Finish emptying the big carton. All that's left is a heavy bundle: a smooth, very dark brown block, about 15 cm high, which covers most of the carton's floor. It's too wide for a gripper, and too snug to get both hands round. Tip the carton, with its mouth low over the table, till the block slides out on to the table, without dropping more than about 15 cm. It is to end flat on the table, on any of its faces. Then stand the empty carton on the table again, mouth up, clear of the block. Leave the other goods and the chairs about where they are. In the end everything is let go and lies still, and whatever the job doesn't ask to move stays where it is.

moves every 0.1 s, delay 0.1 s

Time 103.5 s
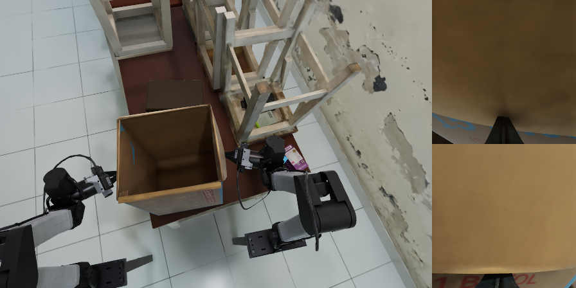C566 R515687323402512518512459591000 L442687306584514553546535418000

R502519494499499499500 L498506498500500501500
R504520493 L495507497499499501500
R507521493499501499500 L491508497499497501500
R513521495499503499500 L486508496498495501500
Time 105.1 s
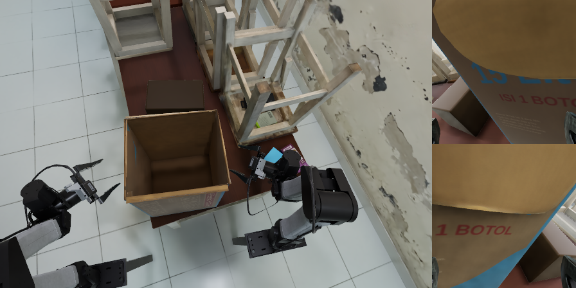C566 R532694322408512538529457585098 L428687304574514566558538428098

R513505495495507499500 L487510495495492500500
R514505496495507499500 L487510495495492500500
R514507496494507499500 L487510496495492500500
R510509495493506500500 L489509497495493500500
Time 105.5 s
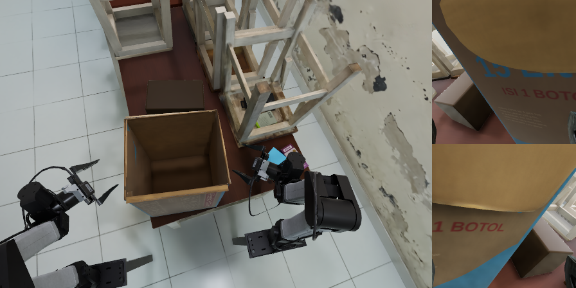C566 R535692321410512542532455583098 L425687303571514569560537430098

R507510495492505500500 L492509497495494500500
R505510495492504500500 L493510497495495500500
R505510496493504500500 L493510497495495500500
R505510497493504500500 L493510497495495500500
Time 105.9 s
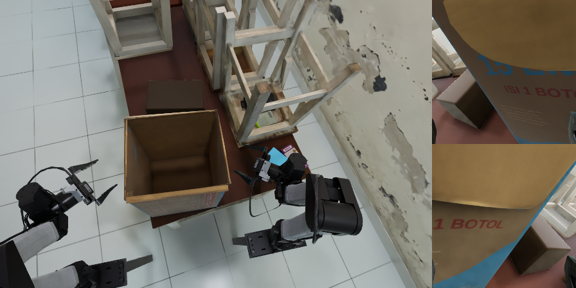C566 R536692321410512542533455583098 L425687303571514569561537430098

R505510497493504500500 L493509497496495500500
R505508498494504500500 L494508498496495500500
R503506499496503499500 L496506499497496500500
R502504501498502499500 L497504501498497500500
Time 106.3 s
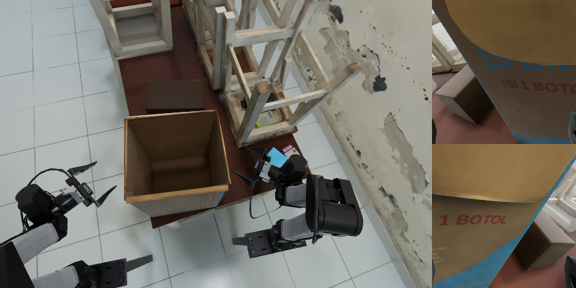C566 R536694319411514543535460585098 L424689302569516570563535430098

R502502502 L497502502
R501501502 L498501501
R501500502
hold
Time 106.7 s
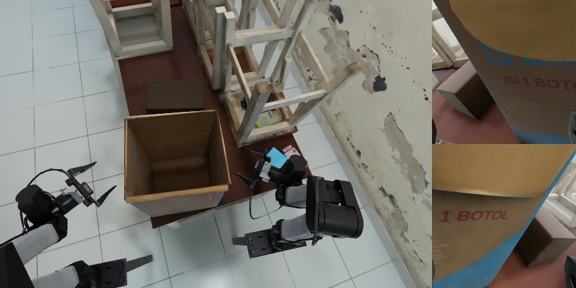C566 R537695320412515544536461585098 L423689302568517571564535431098

hold
hold
hold
hold
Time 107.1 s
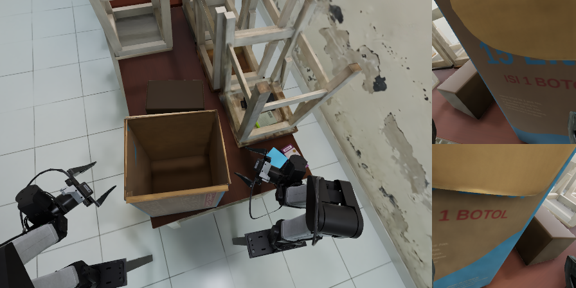C566 R537695320412515544536461585098 L423689302568517571564535431098

hold
hold
hold
hold
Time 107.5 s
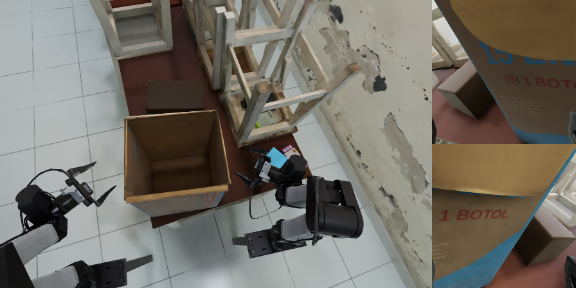C566 R537695320412515544536461585098 L423689302568517571564535431098

hold
hold
hold
hold
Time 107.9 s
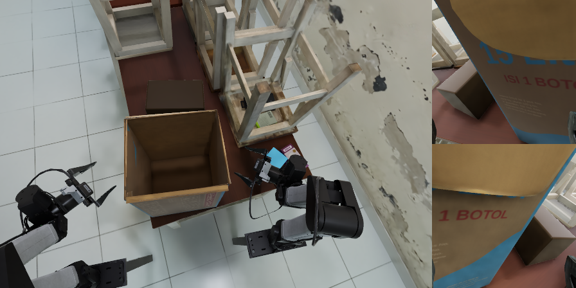C566 R537695320412515544536460585098 L423689302568517571564535431098

done
